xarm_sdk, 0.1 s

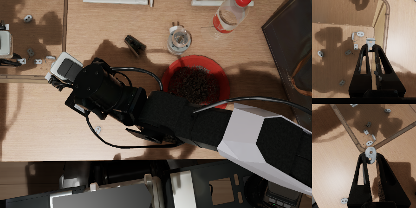R 293 80 187, 50 60 -62, 77 -64 0, 13. L 337 182 183, -2 -58 -82, -100 6 -2, 8. Camera 149 -19 850, 10 -9 -99, -14 -99 8
right.set_servo_cartesian([293.3, 80.5, 187.2, -179.9, -51.4, 50.3])
right.set_gripper_position(100)
left.set_servo_cartesian([337.2, 181.6, 182.5, -178.8, -35.3, -94.4])
left.set_gripper_position(63)

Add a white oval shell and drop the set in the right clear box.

right.set_servo_cartesian([323.2, 98.7, 196.0, -180.4, -55.2, 59.3])
right.set_gripper_position(67)
left.set_servo_cartesian([352.4, 180.5, 178.6, -179.2, -35.2, -94.2])
left.set_gripper_position(26)
